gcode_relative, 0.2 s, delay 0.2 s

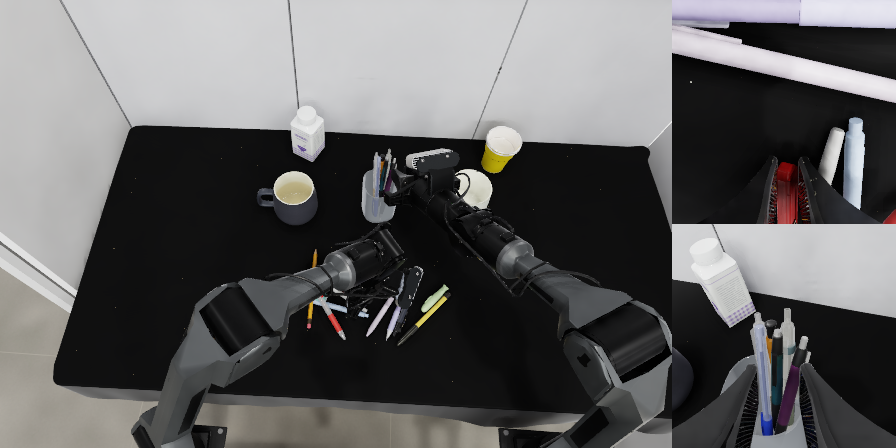R 468 -69 152, 79 41 -45, 37 -91 -17, 21. L 282 7 13, 6 11 -99, -94 34 -2, 11. Camera -48 51 900, 48 0 -88, 2 -100 1

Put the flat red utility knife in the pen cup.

T1 G91 G1 X-14.7 Y-17.5 Z-9.8 A1.7 B7.3 C-4.5 S21.8
T2 G91 G1 X1.9 Y-14.1 Z2.3 A-0.9 B-0.7 C0.1 S0.0
